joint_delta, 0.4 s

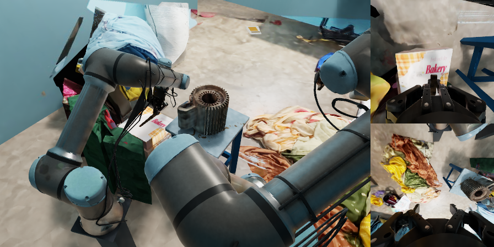R joints 44 -127 110 -94 -71 -41, 369 -371 417, 47 -2 -88, 3 100 0, 88. L joints 81 -29 68 -109 -85 195, 701 350 -157, -31 14 -94, -42 -91 0, 20. Camera -310 -88 901, 66 17 -73, 25 -97 0

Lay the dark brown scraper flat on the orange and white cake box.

L500557482462500500480
